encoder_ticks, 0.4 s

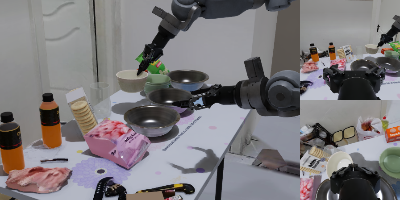R joints 0 64 -45 69 128 -30 45, 697 -56 134, 47 31 -83, -8 -92 -39, 3. L joints 109 -73 -34 -130 -15 14 -1, 421 216 177, 95 -15 -27, -16 -99 -1, 102. Camera 58 1172 575, 40 -84 -37, -90 -43 0
2043,2778,1536,2834,3506,1702,2565,3,3291,1221,1656,574,1878,2210,2038,102

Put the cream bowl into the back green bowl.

2075,2656,1516,2864,3523,1643,2500,0,3291,1221,1656,574,1878,2210,2038,102
